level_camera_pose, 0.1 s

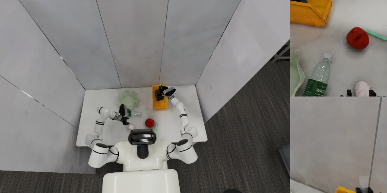R 132 1218 743, -43 37 82, 88 -3 47, 13. L -170 1267 429, 41 91 9, 21 0 -98, 37. Camera 1400, -1 88 47, 100 1 0
R533804436457537582588497547013 L457817357541591509521500402037

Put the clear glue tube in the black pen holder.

R533810435457537582589500546000 L457817357541591509521500402036
